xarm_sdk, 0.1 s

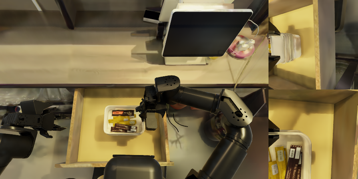R 320 -75 -4, -29 10 -95, 0 100 10, 4. L 285 315 94, 9 -45 -89, 99 -1 11, 39. Camera 151 2 867, 37 -3 -93, -1 -100 2
right.set_servo_cartesian([320.3, -75.4, -3.6, 174.0, -16.7, -178.6])
right.set_gripper_position(34)
left.set_servo_cartesian([285.5, 315.3, 93.9, 173.2, 26.8, 86.4])
left.set_gripper_position(316)

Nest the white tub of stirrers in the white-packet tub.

right.set_servo_cartesian([321.2, -74.7, -17.1, 174.1, -16.7, -178.7])
right.set_gripper_position(0)
left.set_servo_cartesian([285.4, 315.0, 93.7, 173.1, 26.9, 86.4])
left.set_gripper_position(325)
